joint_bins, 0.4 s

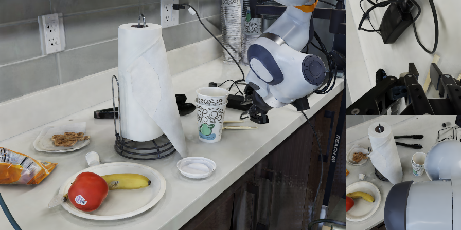R joints -24 20 -33 -126 149 155 124, 355 -553 55, 55 -63 -55, -37 41 -83, 28. Camera 113 639 499, 35 -87 -36, -93 -37 0

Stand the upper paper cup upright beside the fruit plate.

133 89 131 111 64 139 116 78
